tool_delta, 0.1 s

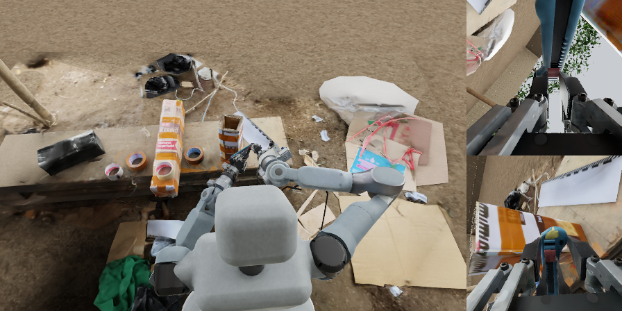R 81 969 700, -25 54 80, 52 77 -36, 33. L 55 974 687, 53 3 85, -53 -77 36, 13. Camera 1186, -1 83 56, 100 2 0

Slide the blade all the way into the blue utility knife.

R500500500500500500467 L498500501500500500487
